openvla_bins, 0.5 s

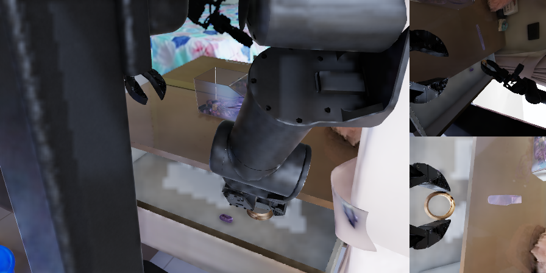R 121 148 821, 25 39 88, 92 18 -35, 58. L -137 -106 1010, 52 78 -35, -79 29 -54, 45. Camera 604, 0 -88 -47

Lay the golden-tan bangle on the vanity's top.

108 69 132 128 116 123 41 128 128 128 128 128 128 112
